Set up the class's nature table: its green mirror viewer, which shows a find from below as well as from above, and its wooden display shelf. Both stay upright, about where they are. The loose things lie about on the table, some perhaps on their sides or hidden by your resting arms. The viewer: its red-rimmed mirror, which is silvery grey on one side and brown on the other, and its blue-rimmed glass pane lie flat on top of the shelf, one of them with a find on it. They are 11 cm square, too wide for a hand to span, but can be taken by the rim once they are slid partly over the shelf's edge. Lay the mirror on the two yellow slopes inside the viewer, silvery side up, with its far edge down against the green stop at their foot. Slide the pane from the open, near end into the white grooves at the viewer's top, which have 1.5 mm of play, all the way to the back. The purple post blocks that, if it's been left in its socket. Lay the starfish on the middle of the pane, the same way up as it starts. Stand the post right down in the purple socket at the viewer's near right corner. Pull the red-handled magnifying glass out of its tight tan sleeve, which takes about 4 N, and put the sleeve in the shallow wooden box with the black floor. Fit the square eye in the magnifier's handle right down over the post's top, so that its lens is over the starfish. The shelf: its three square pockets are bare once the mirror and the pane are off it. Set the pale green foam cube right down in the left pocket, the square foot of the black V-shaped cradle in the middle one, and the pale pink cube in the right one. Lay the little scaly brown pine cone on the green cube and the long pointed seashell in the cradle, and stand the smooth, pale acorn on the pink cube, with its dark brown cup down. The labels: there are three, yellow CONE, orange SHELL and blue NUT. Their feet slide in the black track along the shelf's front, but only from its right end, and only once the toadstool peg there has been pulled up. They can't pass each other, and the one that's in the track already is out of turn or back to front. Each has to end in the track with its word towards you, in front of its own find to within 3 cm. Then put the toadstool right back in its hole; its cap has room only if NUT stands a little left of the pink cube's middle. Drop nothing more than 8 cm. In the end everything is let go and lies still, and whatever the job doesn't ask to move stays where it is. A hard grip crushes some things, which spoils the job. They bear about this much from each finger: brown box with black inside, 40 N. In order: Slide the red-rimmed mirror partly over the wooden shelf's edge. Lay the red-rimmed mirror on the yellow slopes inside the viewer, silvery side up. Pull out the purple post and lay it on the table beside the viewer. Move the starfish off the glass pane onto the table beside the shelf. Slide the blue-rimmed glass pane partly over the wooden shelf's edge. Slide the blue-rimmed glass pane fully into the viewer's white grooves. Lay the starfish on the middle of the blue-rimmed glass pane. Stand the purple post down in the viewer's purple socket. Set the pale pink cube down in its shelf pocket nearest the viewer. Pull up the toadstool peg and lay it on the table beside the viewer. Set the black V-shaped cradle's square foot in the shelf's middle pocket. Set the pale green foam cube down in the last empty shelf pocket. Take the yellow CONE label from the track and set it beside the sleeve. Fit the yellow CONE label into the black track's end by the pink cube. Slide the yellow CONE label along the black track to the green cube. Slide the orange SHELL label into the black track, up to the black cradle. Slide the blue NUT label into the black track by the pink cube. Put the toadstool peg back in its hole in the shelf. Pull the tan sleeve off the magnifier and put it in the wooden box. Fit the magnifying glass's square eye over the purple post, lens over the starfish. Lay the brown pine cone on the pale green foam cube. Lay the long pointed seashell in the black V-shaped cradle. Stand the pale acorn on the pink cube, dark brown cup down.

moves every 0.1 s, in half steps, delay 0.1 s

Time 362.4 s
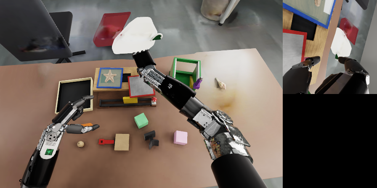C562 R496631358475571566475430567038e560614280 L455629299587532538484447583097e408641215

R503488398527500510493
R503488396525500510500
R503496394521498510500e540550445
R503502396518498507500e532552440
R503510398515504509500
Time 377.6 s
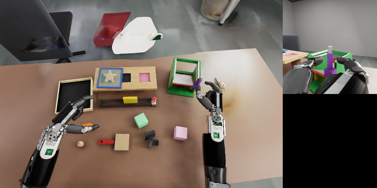C562 R565633331456482588589500545031e563648226 L455629299587532538484447583097e408641215

R489504519500500500486
R493500512500500500486
R498500506500500500481
R498500504500500500488
R498502502498500500489
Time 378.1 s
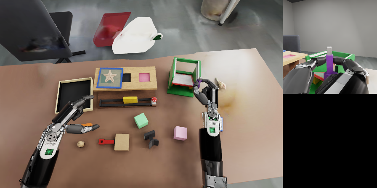C562 R563633335456482588589500545013e562648230 L455629299587532538484447583097e408641215

R498502502498500500491
R498502502500500500491
R500502502500500500491
hold
R500496500
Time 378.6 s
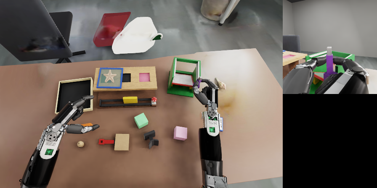C562 R563633335456482588589500545013e562648230 L455629299587532538484447583097e408641215

R500488500
R500482500
R500478500
R500474500
R500472500
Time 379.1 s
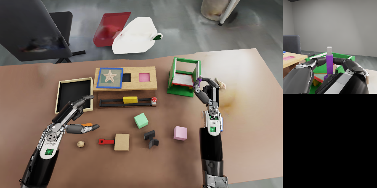C562 R563630335456483588589501545013e563648231 L455629299587532538484447583097e408641215

R500480498
R500492498
hold
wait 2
R503494486497494492491
R506488470493486483491
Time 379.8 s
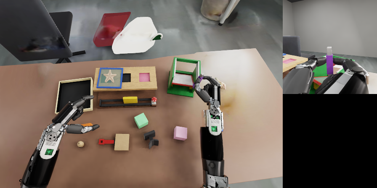C562 R563627335455483588589500546013e565647230 L455629299587532538484447583097e408641215

R509496465484476469491
R507510462479468456491
R511520463476464448491
R513526463474462448491
R516532467472462446491
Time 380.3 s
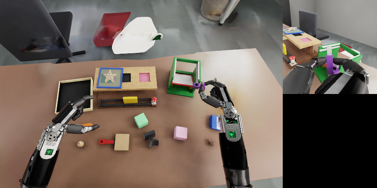C562 R564629326433517572570482569013e582640225 L455629299587532538484447583097e408641215

R518538469472464444491
R516548475470468444491
R512554479468472444491
R505558480464476441491
R499558484464478441491
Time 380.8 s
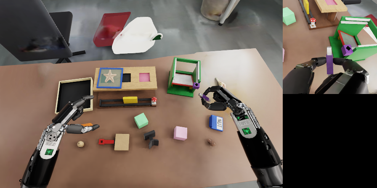C562 R567641319438568539535479591013e600624227 L455629299587532538484447583097e408641215

R493558485466478441491
R491560485466478441491
R493560489471482452491
R494560494477486460491
R496552496486492477491e493488536
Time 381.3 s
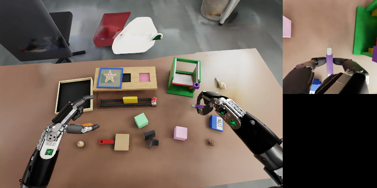C562 R566657315475597506511497599013e605613239 L455629299587532538484447583097e408641215

R498542502496498494491e495498518
R504522502
R500508500
hold
hold
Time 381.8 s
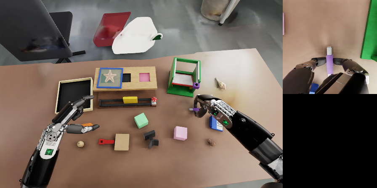C562 R565664314481598502509500600013e604612243 L455629299587532538484447583097e408641215

R500502500
R498506502
R498506500
R500506500
R500508502
R500506500
R500500500
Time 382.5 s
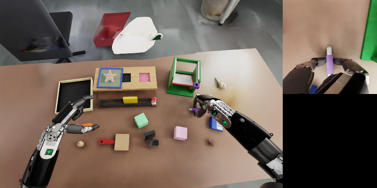C562 R565665315481598502509500600013e604613243 L455629299587532538484447583097e408641215

hold
hold
hold
R500500500500500500514
hold
R500498500500500500511
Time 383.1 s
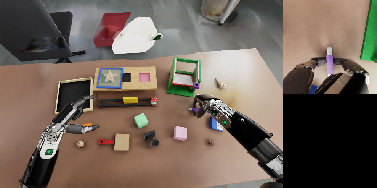C562 R565665315481598502508500600014e604613244 L455629299587532538484447583097e408641215

R500496500500500500505
R502490500502500500519
R502484500502500500518
R506466500500500500511
R508450501500500500505e516460503
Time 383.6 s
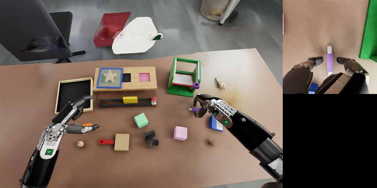C562 R565663315481598502508500600030e605611243 L455629299587532538484447583097e408641215

R508452503e516458503
R504460500
R500478500
R500492502
hold
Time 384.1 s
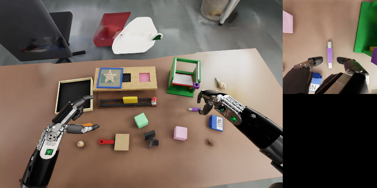C562 R567654315481598502508500600031e607604244 L455629299587532538484447583097e408641215

hold
L502496524499490510491
L503494548497480518491
L507486575498472526482
L510484593498466534487
L513478607497460540478
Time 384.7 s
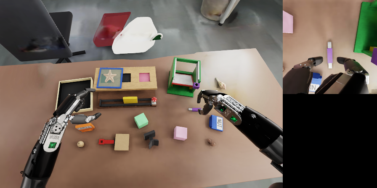C562 R567654315481598502508500600031e607604244 L455628311573546550478446581079e409639224

L512478613495456542484
L514478615495456542481
L516482617495456544488
L518488616497456544488
L518492614497456544494
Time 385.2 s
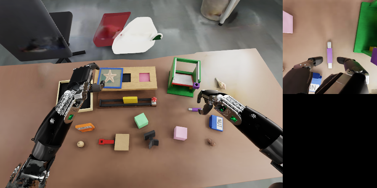C562 R567654315481598502508499600031e607604244 L457625341523569568468439573045e415630249

L518498610495456544500
L518500608495456544500
L516512591495466536500e616444566
L515518575496474526500e623444549
L511532547495486510500
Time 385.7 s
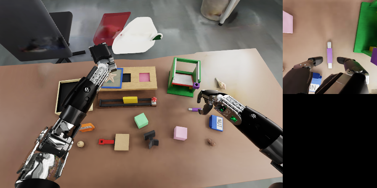C562 R567654315481598502508499600031e607604244 L459627368471571564467429562040e435614271

L508528525
L499520510
L504506500
L502498500
hold
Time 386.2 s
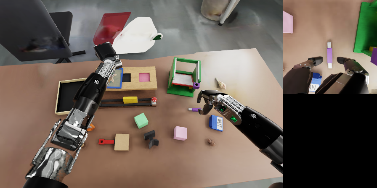C562 R567654315481598502508499600031e607604244 L460631372467571562466429562040e447608274

hold
hold
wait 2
L500510500
L500518500
L504520494
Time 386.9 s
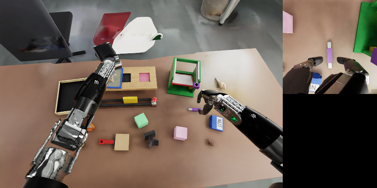C562 R567654315481598502508499600031e607604244 L460632373467571562466429562040e447608274

L505514492500502502500
L501510482498504506500
L498506474496506506500
L498504472498508506500
L498504472498508506500
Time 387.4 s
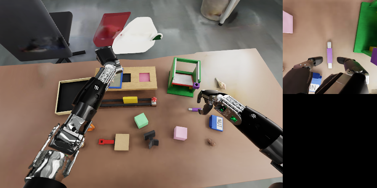C562 R567654315481598502508499600031e607604244 L461634369468571562470430565040e442614272

L498502470495506508500e477536478
L498502470495506508500e481536479
L504506470496506502500
L500504474498508504500
L499502484498504504500
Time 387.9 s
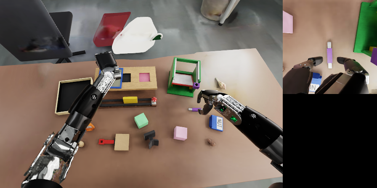C562 R567654315481598502508499600032e607604244 L461635361468572562478431569040e436621267

L496502494
hold
hold
hold
L498480504
L497456508
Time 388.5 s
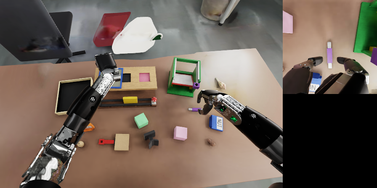C562 R567654315481598502508499600032e607604244 L461634360468572561479432570040e434621267

L498446500499520512512
L499454490496536522512
L491468479494546530522
L494474472492554533519
L492480469493554536521
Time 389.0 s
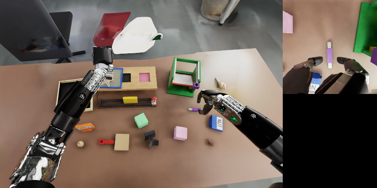C562 R567654315481598502508499600032e607604244 L461624357474570567512434574055e426617267

L494482470495554538514
L494490470495554538512
L496492470497554538507
L500498470499554538505
L502500468501554538500
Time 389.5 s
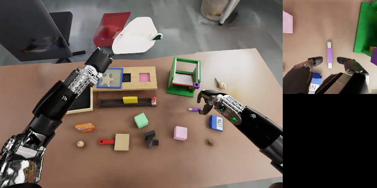C562 R567654315481598502508499600032e607604244 L460622349486566574567451556073e415611264

L500504468501554540500
L500506468501554540500
L502508468501554538500
L504508470501554536500
L504508474502548530500
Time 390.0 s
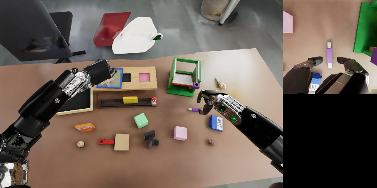C562 R567654315481598502508499600032e607604244 L460624341503564577597481512074e408604262

L504506476502540526500
L501506482501530520500
L503502488501520514500
L500500496501510508500
hold
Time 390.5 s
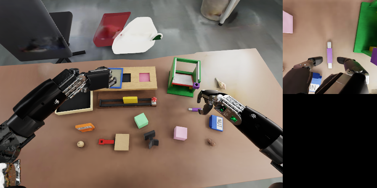C562 R567654315481598502508499600032e607604244 L461626336513564575599499484074e406599262

hold
hold
L496524506500504500500
L491550509500508500500
L495556516
L503546520
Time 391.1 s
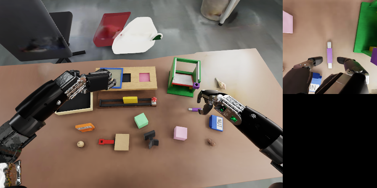C562 R567654315481598502508499600032e607604244 L460632337516564575598500480074e407600262

L507524513
L506508502
hold
hold
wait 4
L500502502
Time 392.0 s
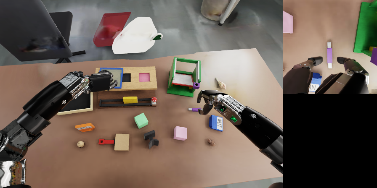C562 R567654315481598502508499600032e607604244 L460636339516564575598500479074e409602264

L500504504
L500504504
L500506504
L500506504
L500504502
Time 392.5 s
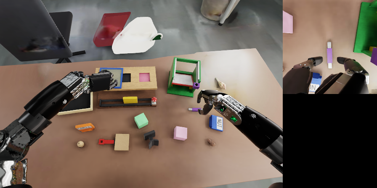C562 R567654315481598502508499600032e607604244 L460637340516564575598500479074e410602264

L500504502
L500504502
L500506500
L500506500
L500508500
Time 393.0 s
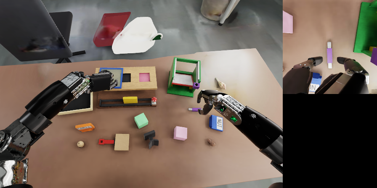C562 R567654315481598502508499600032e607604244 L460638341516564575598500479074e410602264

L500508500
L500506498
L500504498
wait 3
L498504500
L498506500
L498508500
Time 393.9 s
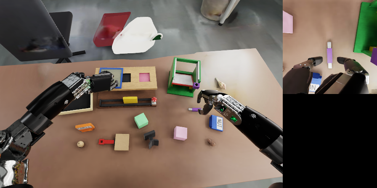C562 R567654315481598502508499600032e607604244 L460639341516564575598500479074e410603264

L500500500
hold
L500498500
hold
hold
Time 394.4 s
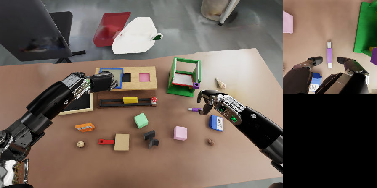C562 R567654315481598502508499600032e607604244 L460639341516564575598500479074e411603264

L498500502500500496500
L496500504498500494500
L496502502498500496485
L498502500500500498485
L500502500500500498478
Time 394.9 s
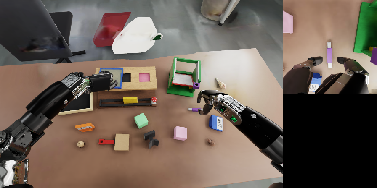C562 R567654315481598502508499600032e607604244 L460639341518564575598498479068e410603264

L500502500500500498486
L500502500498500500460
L500502500498500500460
L500502498500500500460
hold
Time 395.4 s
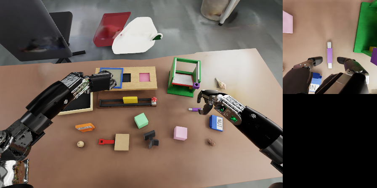C562 R567654315481598502508499600032e607604244 L460639341518564575598497479057e410603264

hold
hold
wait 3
L498490500
L498478500
L500462502
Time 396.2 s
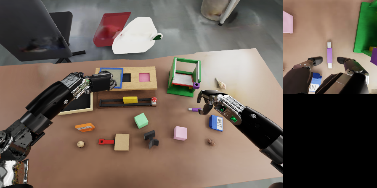C562 R567654315481598502508499600032e607604244 L460638341518564574598498479057e410603264

L500454502
L500470502
L498486504
L500494502
L500494502
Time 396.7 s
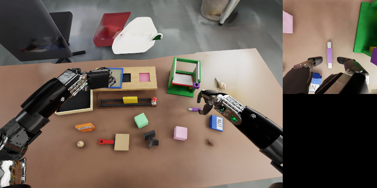C562 R567654315481598502508499600032e607604244 L460633341518564575598498479057e410601264

L500494502
L500494502
L500496502
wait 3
L523498486
L548496471498500498490
L580496451
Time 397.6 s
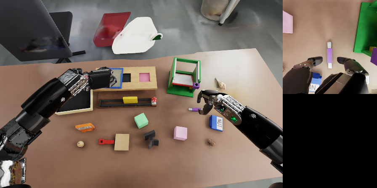C562 R567654315481598502508499600032e607604244 L463632339517564575598497480057e410601265

L598498441496504498490
L615498436496508500490
L621500436496508502490
L628502441496510502490
L630504445496510504490
